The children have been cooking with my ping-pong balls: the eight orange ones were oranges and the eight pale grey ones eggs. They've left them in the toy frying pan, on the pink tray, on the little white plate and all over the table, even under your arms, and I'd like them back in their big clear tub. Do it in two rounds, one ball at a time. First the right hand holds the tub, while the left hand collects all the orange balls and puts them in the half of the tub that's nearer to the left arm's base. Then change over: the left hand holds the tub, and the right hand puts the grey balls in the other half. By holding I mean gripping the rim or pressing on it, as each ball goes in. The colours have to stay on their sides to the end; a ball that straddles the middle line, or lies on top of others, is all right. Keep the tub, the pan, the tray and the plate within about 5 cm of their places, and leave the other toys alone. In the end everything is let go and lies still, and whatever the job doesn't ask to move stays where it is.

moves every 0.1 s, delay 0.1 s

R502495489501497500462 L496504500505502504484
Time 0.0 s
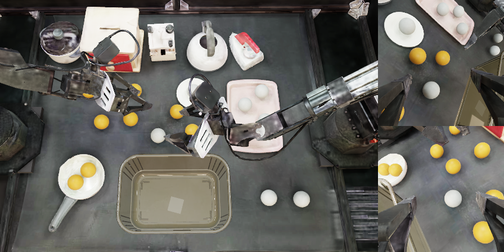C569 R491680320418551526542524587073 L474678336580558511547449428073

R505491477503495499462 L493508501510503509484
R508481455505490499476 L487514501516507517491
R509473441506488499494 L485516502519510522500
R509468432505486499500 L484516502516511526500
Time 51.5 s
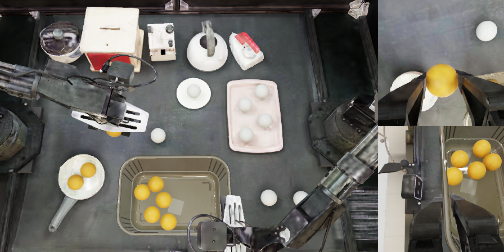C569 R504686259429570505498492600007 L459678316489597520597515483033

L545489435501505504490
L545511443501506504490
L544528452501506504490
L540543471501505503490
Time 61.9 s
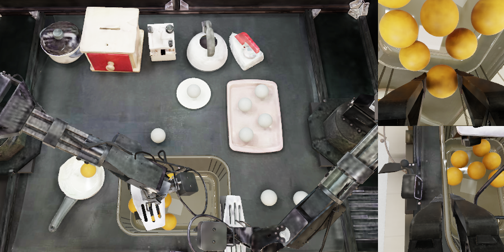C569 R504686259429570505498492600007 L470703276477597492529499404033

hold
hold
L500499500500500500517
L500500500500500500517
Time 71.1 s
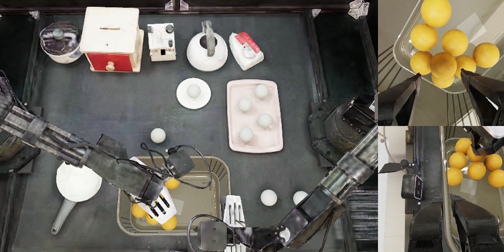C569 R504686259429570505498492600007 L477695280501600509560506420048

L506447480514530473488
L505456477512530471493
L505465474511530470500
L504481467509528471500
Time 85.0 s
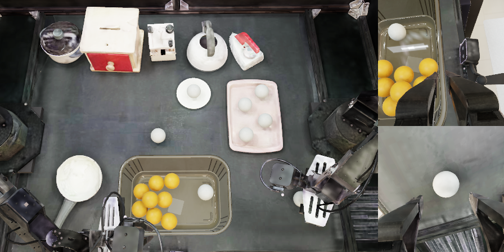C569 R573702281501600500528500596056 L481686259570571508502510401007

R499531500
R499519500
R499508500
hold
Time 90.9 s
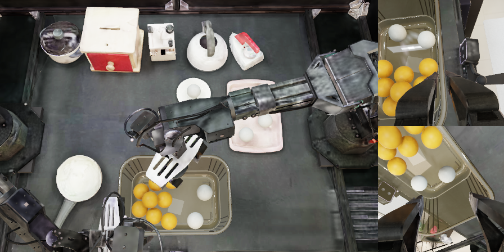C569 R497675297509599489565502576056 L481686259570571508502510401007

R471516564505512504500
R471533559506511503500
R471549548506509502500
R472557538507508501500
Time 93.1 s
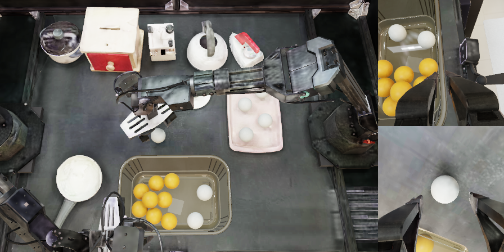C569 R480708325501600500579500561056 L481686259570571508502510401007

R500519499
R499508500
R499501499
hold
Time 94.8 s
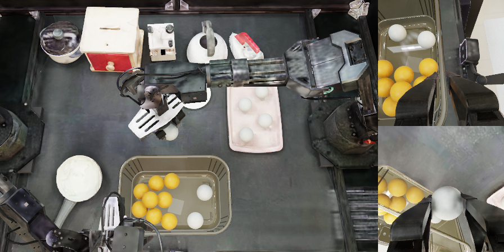C569 R492681312509599492571499571031 L481686259570571508502510401007

R527477432495484498490
R528503434495485498490
R530521438495486497490
R528536448495487498490
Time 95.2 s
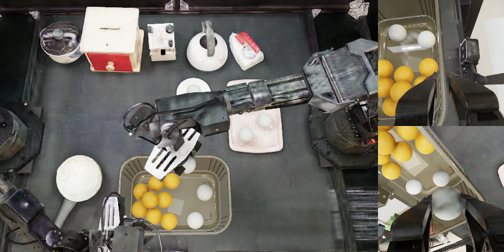C569 R501679293514598489559501581031 L481686259570571508502510401007

R527545456495487498490
R523545466496488498490
R519544472496490498490
R513538481498493498490
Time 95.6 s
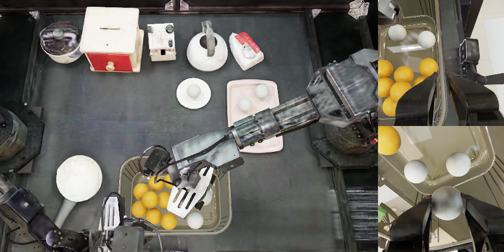C569 R511696278519597487546503589031 L481686259570571508502510401007

R509533488499496499490
R506519493
R503510496
R502504497
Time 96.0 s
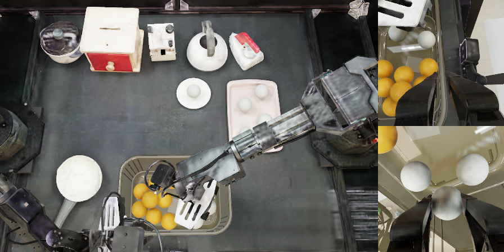C569 R512703275519597487544504590031 L481686259570571508502510401007

R503503498
R503503498
R502502498
R501502498
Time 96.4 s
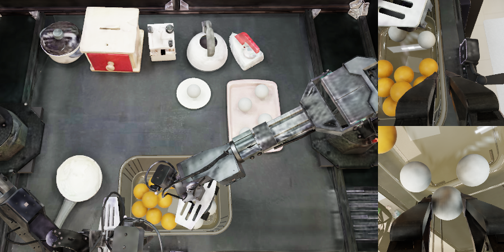C569 R513704275520597487543504590031 L481686259570571508502510401007

R501501498
hold
hold
hold
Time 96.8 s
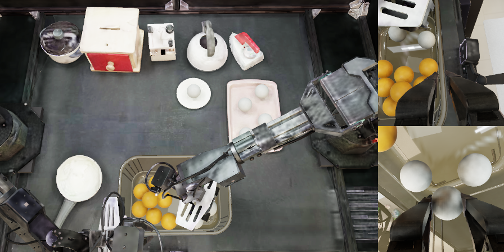C569 R513704275520597487542504590031 L481686259570571508502510401007

hold
R500500500500500500519
R500500500500500500519
R500500500500500500514
hold
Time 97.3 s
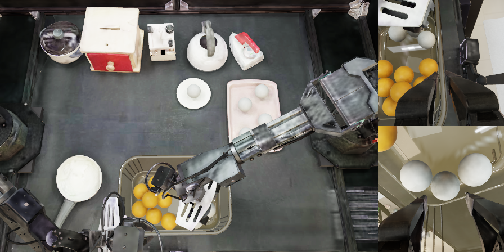C569 R513704275520597487542504591047 L481686259570571508502510401007

hold
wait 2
R500487502
R499475504
R496457510501503502500
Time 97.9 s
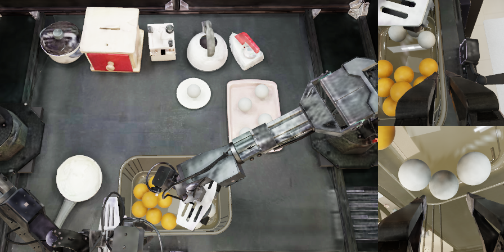C569 R514704275522597487542503591048 L481686259570571508502510401007

R492442517503506505500
R496434529505509507500
R500432538505511507500
R514447548505512508508
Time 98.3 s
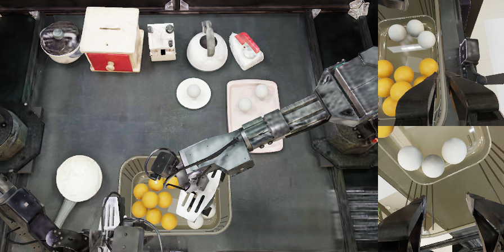C569 R514687280519598490546500589048 L481686259570571508502510401007

R525463556504513508508
R536484561504514508505
R540498563504515507500
R540516559504514506500
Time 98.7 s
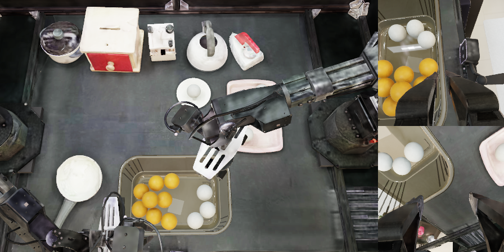C569 R523676299509599492558501582056 L481686259570571508502510401007

R539529555504514505500
R536543548505512504500
R533550544505511503500
R524549533504508502500
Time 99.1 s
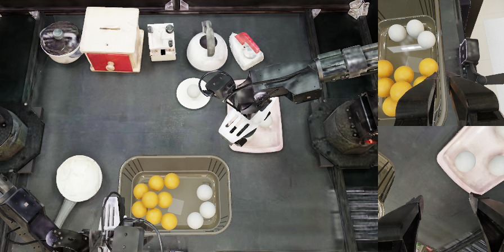C569 R535686317502600496570501572056 L481686259570571508502510401007

R517544524503506501500
R509527513502503500500
R505514507
R503507504
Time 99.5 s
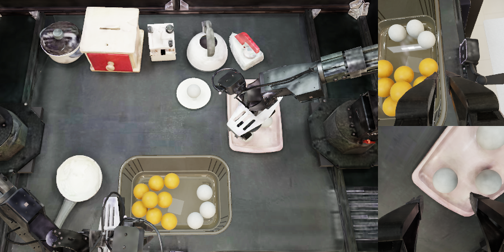C569 R540698325500600499574501568056 L481686259570571508502510401007

R502505503
R501505503
R501504503
R501502502
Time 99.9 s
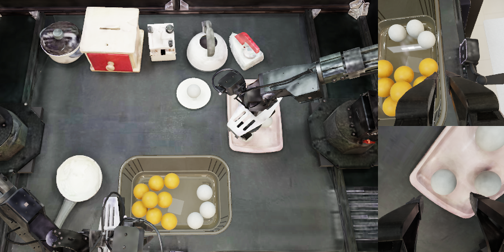C569 R540699325500600499574500567056 L481686259570571508502510401007

hold
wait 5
R498513499
R497527498
R497531499
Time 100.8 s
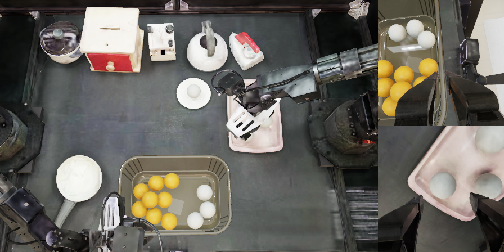C569 R540702325501600499574500567056 L481686259570571508502510401007

R499529499
R500518499
R500508499
R501502499
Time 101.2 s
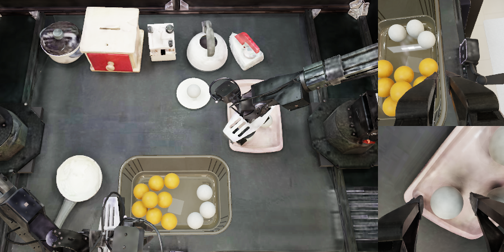C569 R540711325501600499574500567056 L481686259570571508502510401007

hold
hold
hold
R500500499500501500466
R500500499500501500466
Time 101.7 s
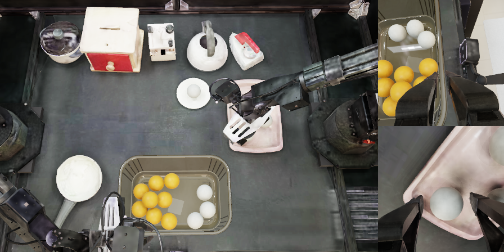C569 R540711325501600499574500567044 L481686259570571508502510401007

R498487498500501501468
R496475497501501501481
R485455490502504501481
R474442485503507501481
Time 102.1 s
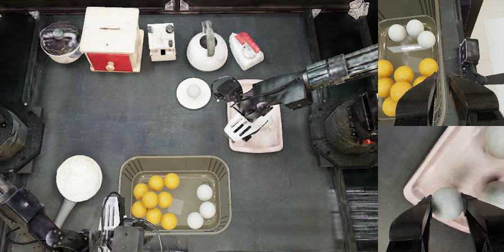C569 R540707325502600500576498565032 L481686259570571508502510401007

R467436479504509502490
R463435476505510502490
R460440471505511501490
R457446467505511501490
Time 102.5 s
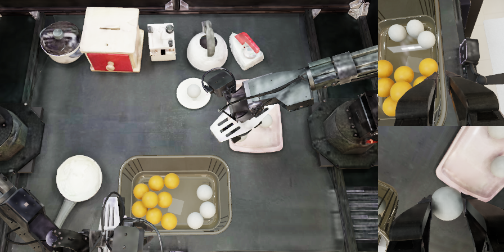C569 R529687317502600505584496555032 L481686259570571508502510401007

R454462459506512500490
R452475452506512500490
R454498452506512499490
R456515455506512500490
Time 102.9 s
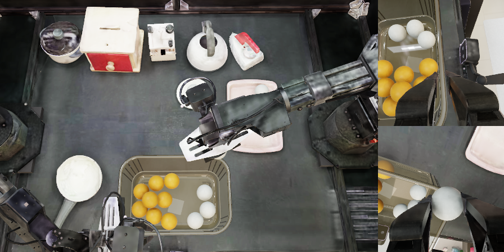C569 R514677301505599511591491540032 L481686259570571508502510401007

R466536472505512500490
R474549486505511501490
R483551500504509502490
R489547506503508502490
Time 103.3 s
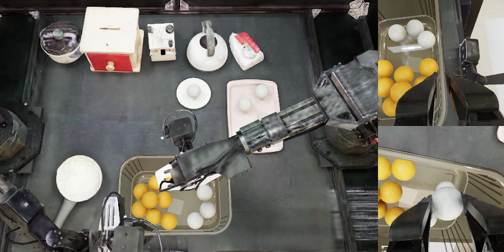C569 R505692291508598517596487525032 L481686259570571508502510401007

R495536507502505501490
R497527507501503501490
R497513506
R498503505
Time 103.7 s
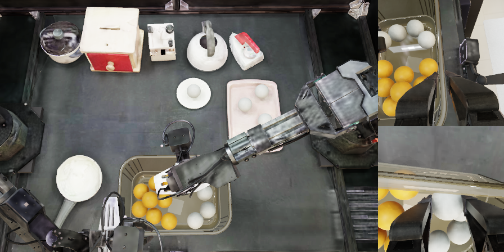C569 R503705292509598519597488520032 L481686259570571508502510401007

R498497503
R499496504
R499496504
R498495504
R498495502
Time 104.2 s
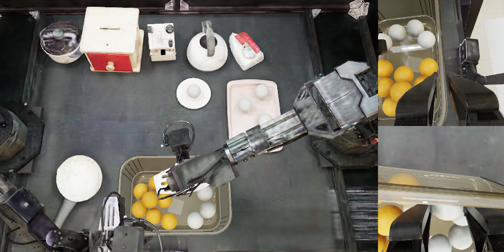C569 R503706293509598519597488520032 L481686259570571508502510401007

R498496501
R499496501
R499496500
R499496500
R499496500
R499498500
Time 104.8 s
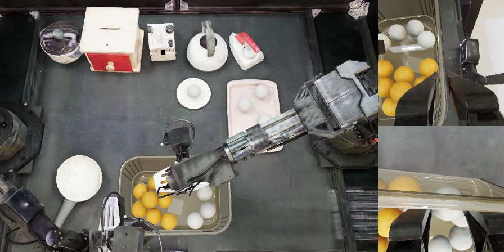C569 R503706293508598519597488519032 L481686259570571508502510401007

hold
hold
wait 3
R500499499500500501518
R499499500500500501518
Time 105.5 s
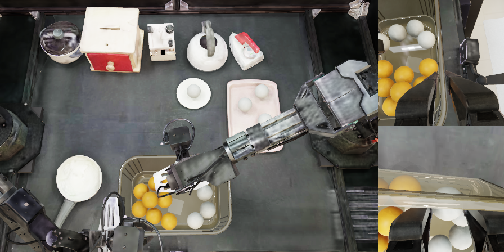C569 R503706293508598519597488519033 L481686259570571508502510401007

R500500499500500500514
hold
hold
hold
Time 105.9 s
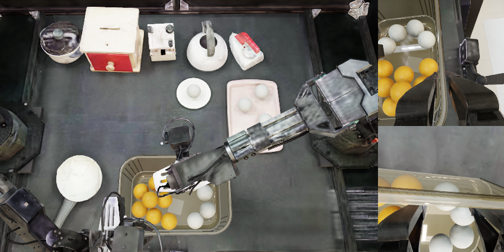C569 R502705293507598519598489519048 L481686259570571508502510401007

hold
R500489499
R500477497499499499500
R498459495499497499500
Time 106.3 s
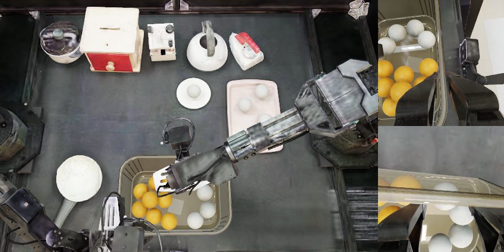C569 R503704293508598519598488519048 L481686259570571508502510401007

R498447492498496499500
R506440498497493500500
R514437504496490500500
R528450520495488502508
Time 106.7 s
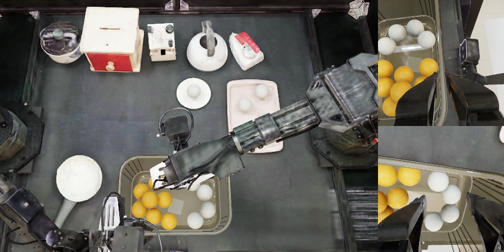C569 R504687293509598518596487524048 L481686259570571508502510401007

R540466535495487502508
R549488546494488502505
R553503549494488502500
R555518547494488501500
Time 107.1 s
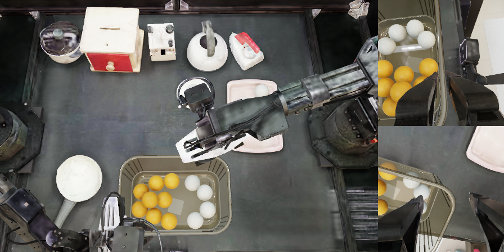C569 R517674305503599512591492541056 L481686259570571508502510401007

R555526544495488501500
R555534540495488500500
R554538538495489499500
R553542537495489498500
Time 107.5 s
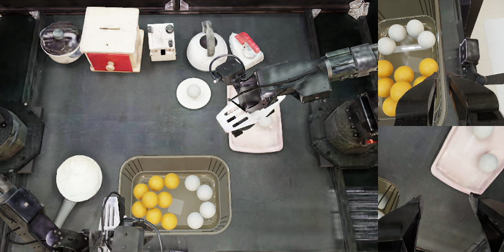C569 R538683324499600505583498556056 L481686259570571508502510401007

R552544535495489498500
R541544526495492498500
R530543518496495498500
R517530508497497497500
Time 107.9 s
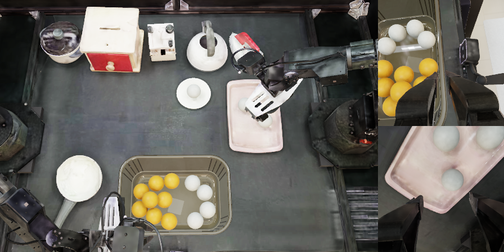C569 R551694335498600502576501565056 L481686259570571508502510401007

R509517502498499497500
R504510498499499497500
R503509497499499497500
R503508498499499497500
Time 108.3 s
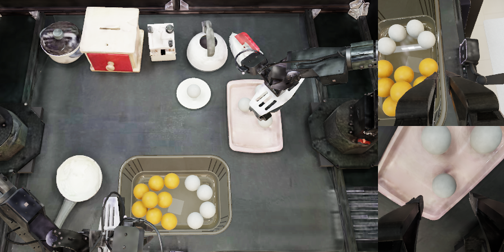C569 R553698337498600501576501565056 L481686259570571508502510401007

R504508497498499497500
R503507498
R502504499
R501502500
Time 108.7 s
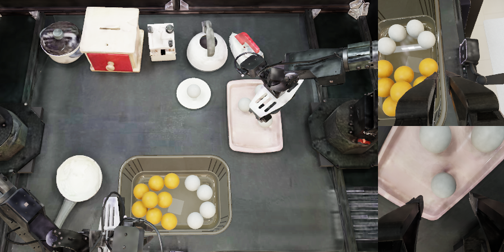C569 R554699336500600500575500566056 L481686259570571508502510401007

hold
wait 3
R500513498
R499527496
R500532497
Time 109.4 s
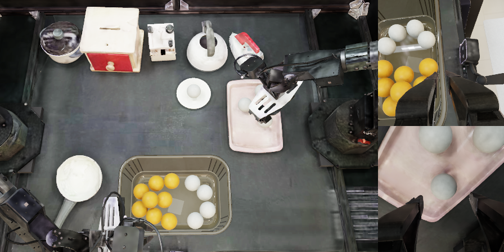C569 R554704336500600499575500566056 L481686259570571508502510401007

R500530497
R500518497
R500508498
R500502498
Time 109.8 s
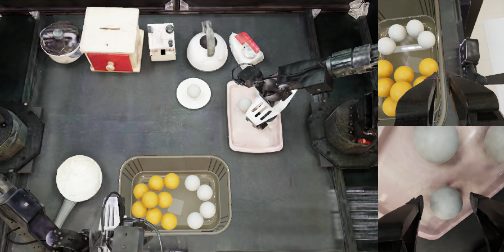C569 R554711336500600499575500566056 L481686259570571508502510401007

R501501498
R501500498
hold
R499500498501500500465
R500500499501500500465
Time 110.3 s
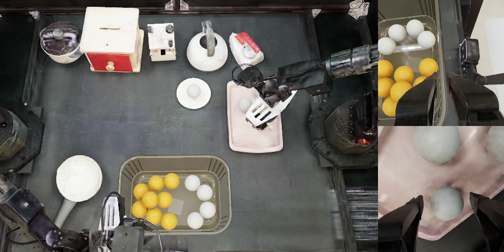C569 R554711335500600499575500566044 L481686259570571508502510401007

R498488497500500499468
R495475496500500499481
R480459485501501500481
R468450474501501500481
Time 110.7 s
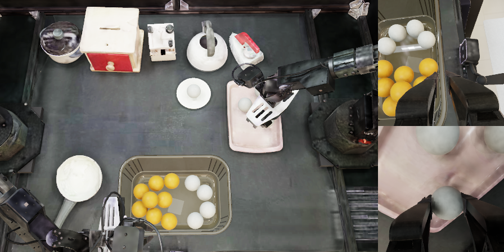C569 R553707334503600499576498565032 L481686259570571508502510401007

R460448465501500499490
R458448463502501498490
R456451461502501497490
R455452460501501497490
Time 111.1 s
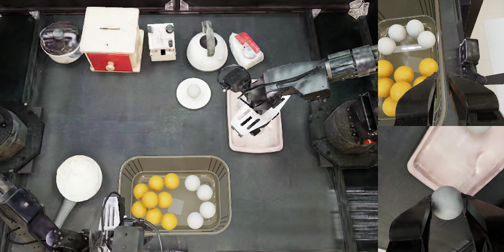C569 R541690321505600501577495564032 L481686259570571508502510401007

R453457459501501497490
R451460457501501498490
R448474453501501498490
R447485450501502498490
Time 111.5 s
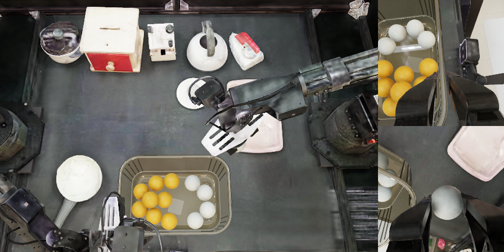C569 R526677306511599502577490563032 L481686259570571508502510401007

R450506452
R454523456500502499490
R461538464
R467546470499502500490
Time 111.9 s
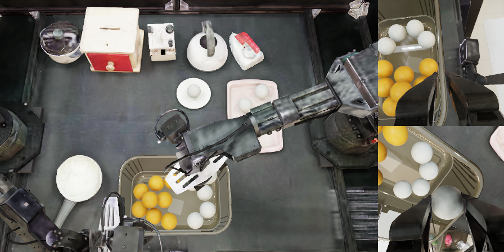C569 R509686287516599504578485561032 L481686259570571508502510401007

R474546478
R480542482499502502490
R486530489499502502490
R490521492
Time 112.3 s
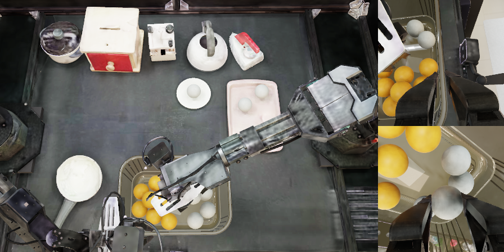C569 R503702281517598503579484559032 L481686259570571508502510401007

R492507496499501503490
R494497497499501503490
R495494499
R496493499
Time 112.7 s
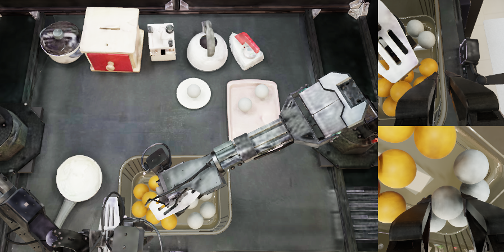C569 R502707280517599503579485559032 L481686259570571508502510401007

R496493499
R497493499
R497493500
R497494500
R497494500
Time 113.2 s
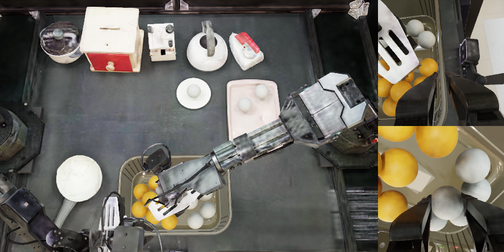C569 R502707280516599502580485559032 L481686259570571508502510401007

R498495500
R499495501
R499496501
R499496500
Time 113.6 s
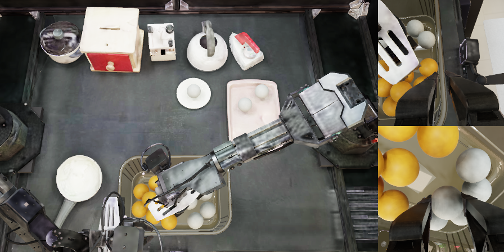C569 R501707279516599502580486559032 L481686259570571508502510401007

R500497500
hold
hold
hold
